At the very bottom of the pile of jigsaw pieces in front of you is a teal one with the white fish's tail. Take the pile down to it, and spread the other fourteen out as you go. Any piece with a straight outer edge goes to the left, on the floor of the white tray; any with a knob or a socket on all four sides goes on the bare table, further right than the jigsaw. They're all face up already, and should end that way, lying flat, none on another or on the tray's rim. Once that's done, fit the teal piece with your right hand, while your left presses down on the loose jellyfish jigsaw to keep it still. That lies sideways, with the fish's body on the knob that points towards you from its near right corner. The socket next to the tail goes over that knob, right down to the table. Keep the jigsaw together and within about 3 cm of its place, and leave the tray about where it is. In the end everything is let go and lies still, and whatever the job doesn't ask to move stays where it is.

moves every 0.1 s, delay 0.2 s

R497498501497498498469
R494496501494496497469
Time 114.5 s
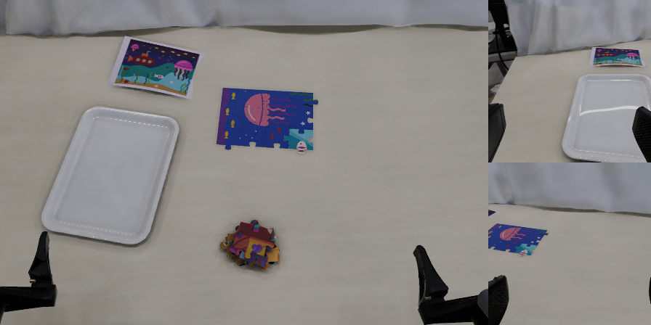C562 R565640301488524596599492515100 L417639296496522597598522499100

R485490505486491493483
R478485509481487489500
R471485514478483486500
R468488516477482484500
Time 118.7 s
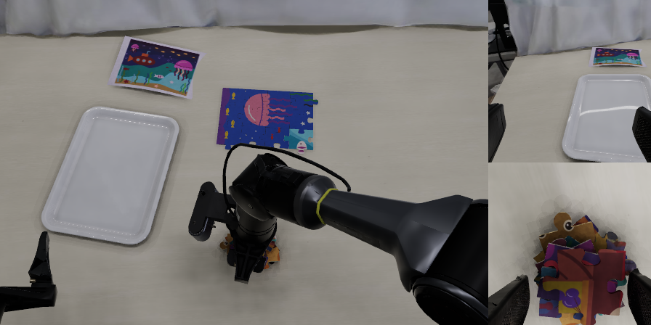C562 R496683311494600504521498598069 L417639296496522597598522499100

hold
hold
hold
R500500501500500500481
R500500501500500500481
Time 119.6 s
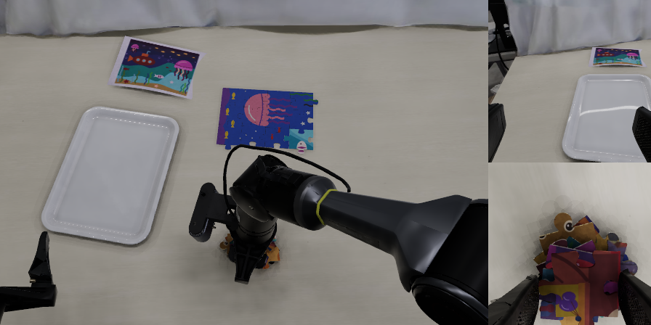C562 R496684311494600504521498598056 L417639296496522597598522499100

R500500501500500500505
hold
R501492501
R501484500
R501485500
R500487500
R500490501
R499492501
R499494501
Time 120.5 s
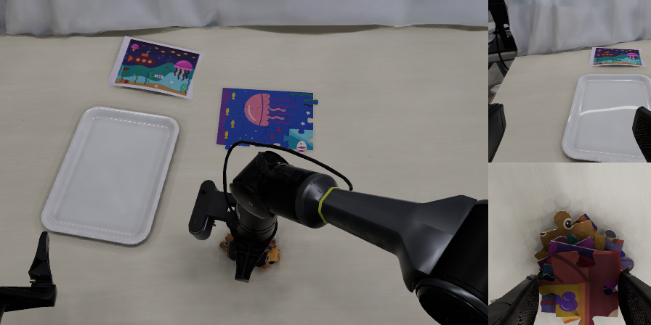C562 R496682311494600503521498598056 L417639296496522597598522499100

R499496501
R500498500
hold
hold
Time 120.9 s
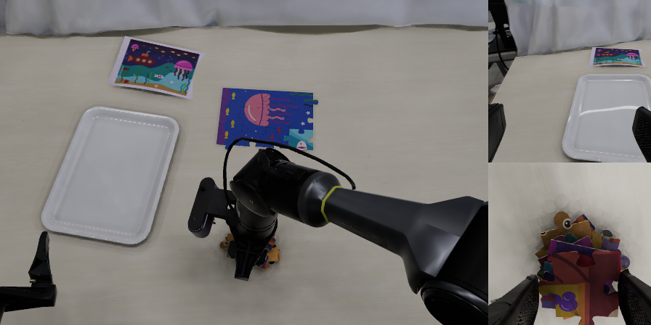C562 R496680312493600504521498598056 L417639296496522597598522499100

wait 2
R509499505
R518498511500498500500
R539498525500496499500
R556500535499495498500
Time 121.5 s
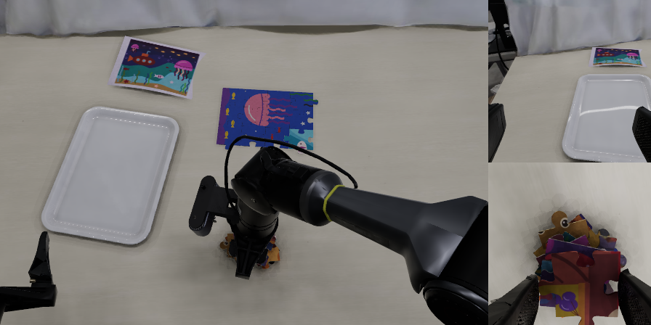C562 R497679313493600504521497598056 L417639296496522597598522499100

R566502541499494497500
R569503542499494497500
R570503541499493497500
R570503541499492497500
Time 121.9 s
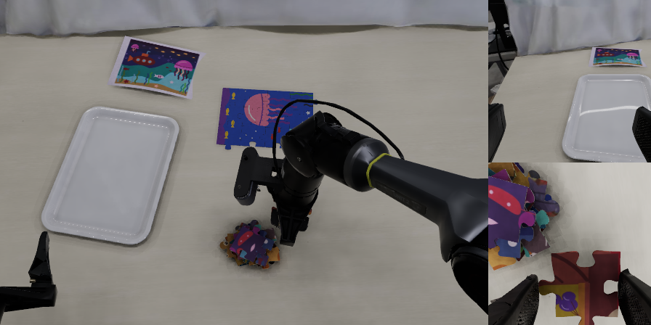C562 R514678326494600505517496598056 L417639296496522597598522499100

R568503543499492497500
R568505543499492497500
R568506543499492497500
R569508542499492497500
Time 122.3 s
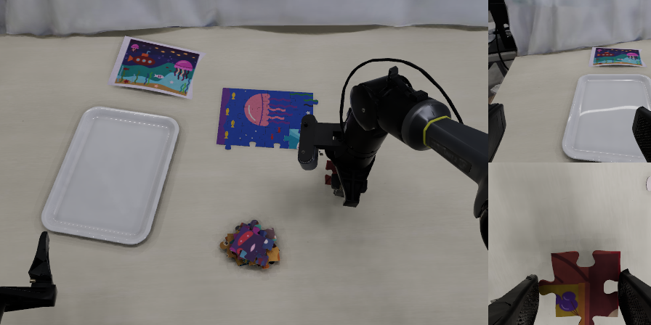C562 R537678341495600505511496599056 L417639296496522597598522499100

R562511538498493497500
R556513534498493497500
R539522524498494498500
R526530516499496499500
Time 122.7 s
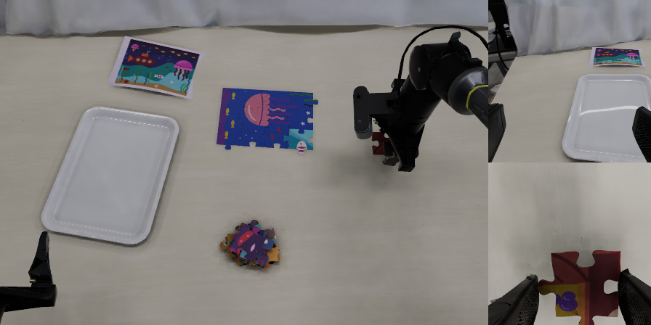C562 R559679356497600505504495600056 L417639296496522597598522499100

R513531507499497499500
R505528504
R502519503
R501515501
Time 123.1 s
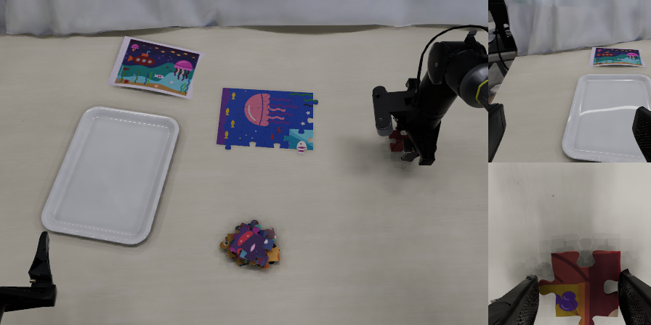C562 R568686360498600503501497600056 L417639296496522597598522499100

R501512498
R501510497
R501509497
R501509497
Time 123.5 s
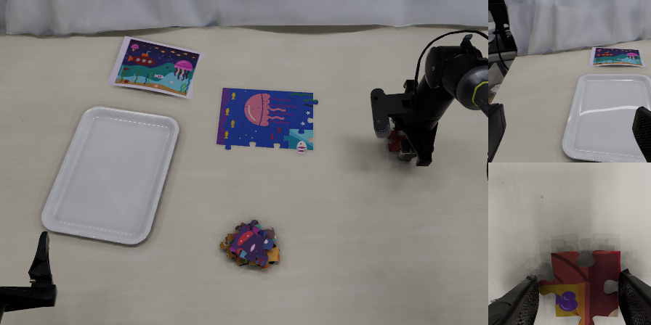C562 R568688361498600504500496600056 L417639296496522597598522499100

R501509497
R501509497
R501507497
R501504498
hold
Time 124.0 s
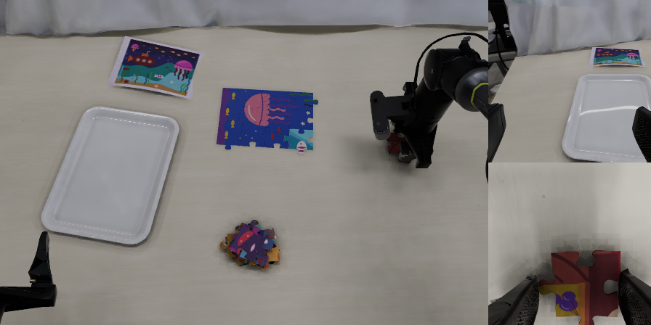C562 R568690361498600504500496600056 L417639296496522597598522499100

hold
hold
R500500500500500500514 L504498501497502499464
R500500500500500500509 L508495503494504497464
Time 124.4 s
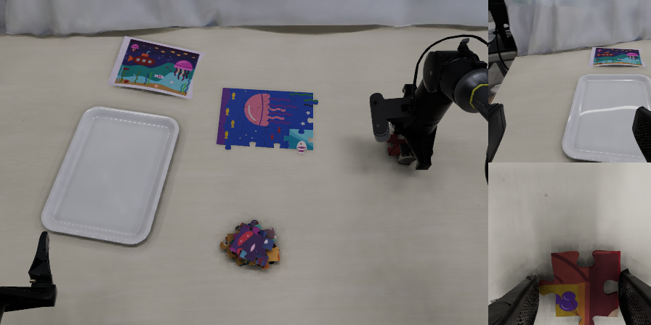C562 R568691360498600503500497600056 L417639296496522597598522499100

R500493499 L519489507486508494478
R500487498 L528485512480511491500
R500477498 L535485516476512491500
R500467499 L539487519474512491500
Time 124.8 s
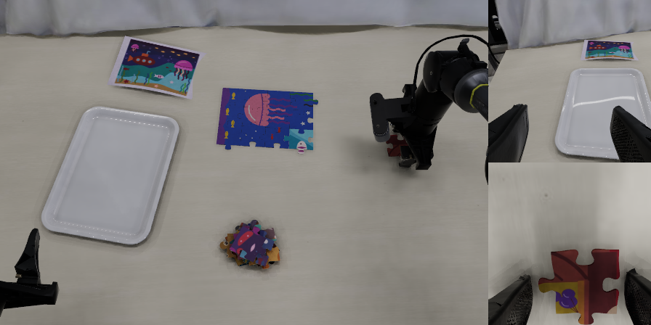C562 R568690360498600503499497600065 L420637297502532595598519492064

R500467500 L543493521473511493500
R500471502 L544497522473510495500
R500480502 L546503522474509499500
R500486501 L550506522474509500500
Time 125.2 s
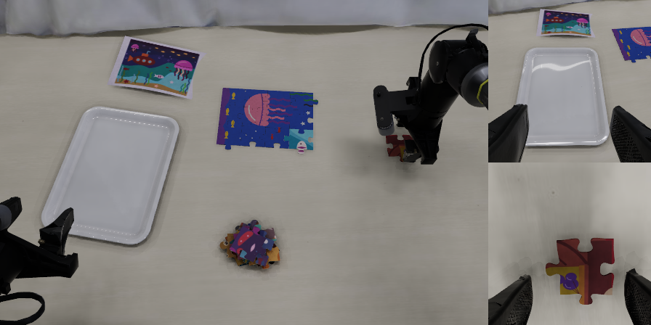C562 R568683360498600503499497600065 L435632304520559578596504472064

R500490501 L555513519473508502500
R500491502 L557518517474508504500
R500491502 L561526513474507506500
R500491502 L563531509475507508500
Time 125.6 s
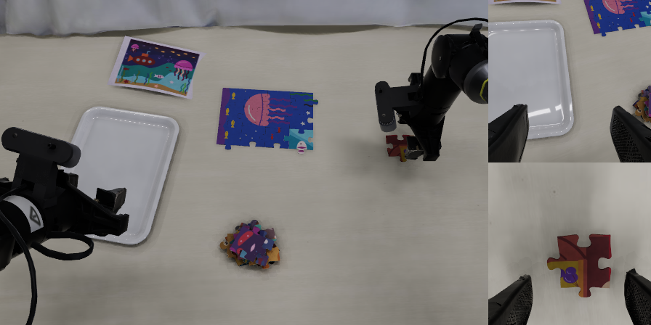C562 R568682360498600503499497600065 L449634311526578558593497463064

R500492502 L564539503476506510500
R500495501 L564543497477506511500
R500498500 L564551489478505514500
L562556484480505515500
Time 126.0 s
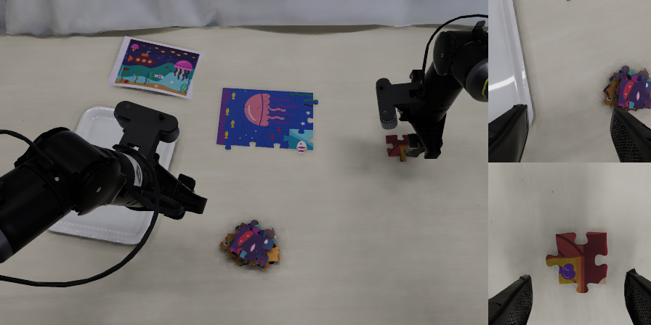C562 R568680360498600504499496600065 L470644315521593531590495456064

L554555478483505515500
L545553476485504515500
L530538480490503512500
L519526484493501509500
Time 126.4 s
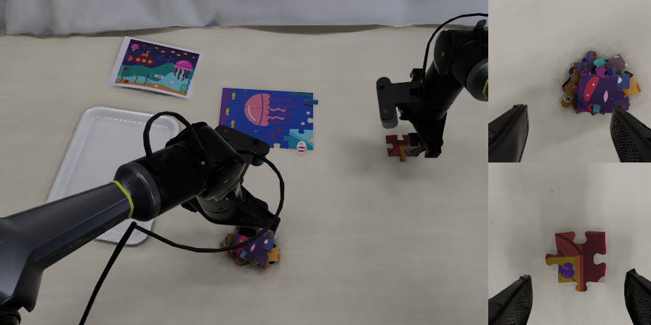C562 R568680360498600504499496600065 L491662311507599509587499450064

L509517491496500505500
L505514496
L502511498
L502508499
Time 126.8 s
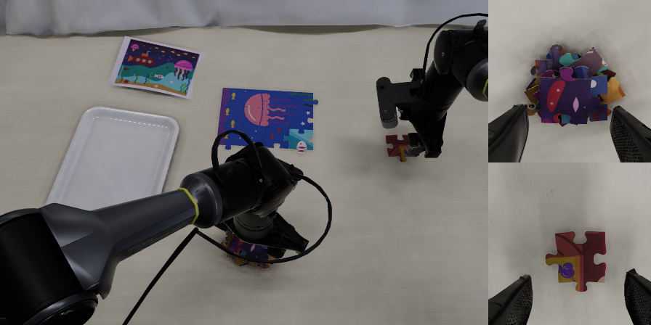C562 R568680360498600504499496600065 L497672307498600502585503448064

L502505499
L502503499
L502502499
L501502499
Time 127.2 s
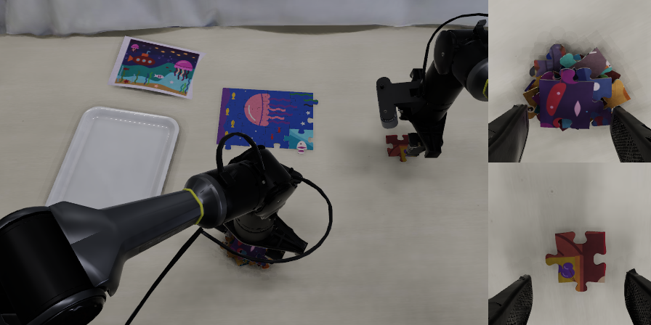C562 R568680360498600504499496600065 L497674307497600501585503448064

L501502499
L501502499
hold
hold
hold
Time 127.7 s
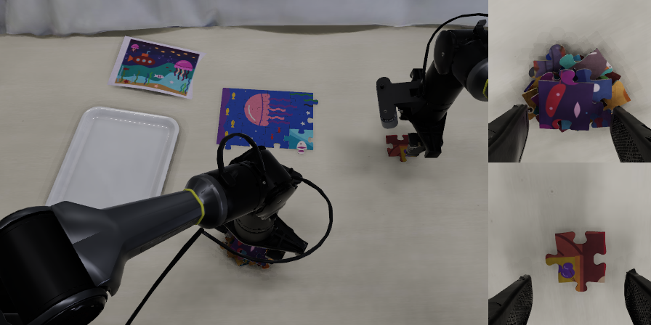C562 R568680360498600504499496600065 L497674307497600501586503449064

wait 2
L500502500500500499500
L500505499500501498500
L499508499
L498510498
L498509498499501499500
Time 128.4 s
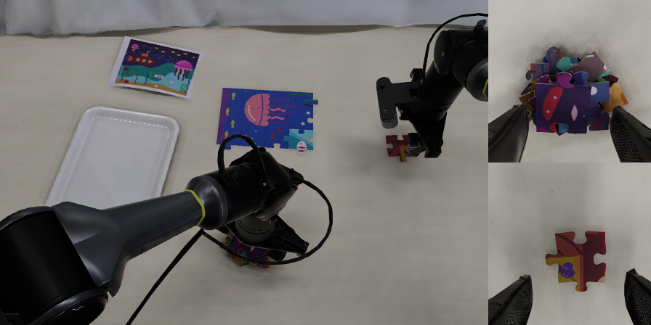C562 R568680360498600504499496600065 L498675307498600502586502449064

L497509498
L497507498
L497506498
L497504498
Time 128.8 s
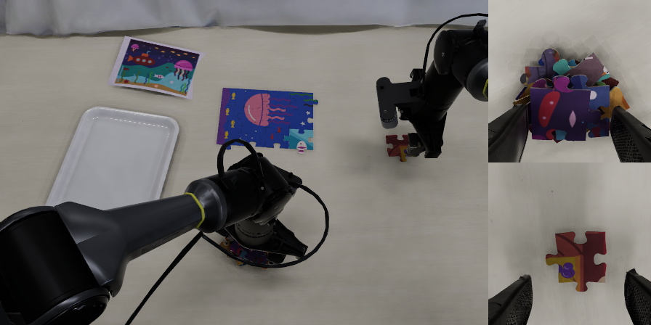C562 R568680360498600504499496600065 L498677307500600502586501448064

L497503498
L497502498
L497502498
L498502498
